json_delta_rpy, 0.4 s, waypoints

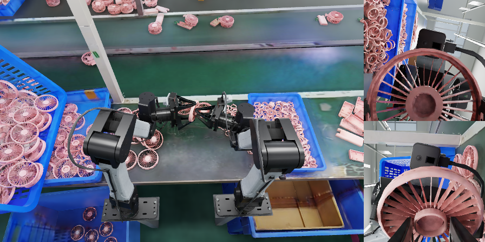R 326 -62 149, 43 90 -5, 4 -7 -100, 32. L 332 -36 149, 12 -99 -7, 19 -5 98, 88. Camera -119 3 825, 52 0 -86, -3 -100 -2

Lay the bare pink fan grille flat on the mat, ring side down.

{"right": {"position": {"x": -6.4, "y": -12.0, "z": 1.2}, "rotation": {"roll": 0.3, "pitch": -0.3, "yaw": 0.8}, "grip": 0.45}, "left": {"position": {"x": 0.7, "y": 0.0, "z": -1.0}, "rotation": {"roll": 0.1, "pitch": 0.1, "yaw": 0.2}, "grip": 0.81}}
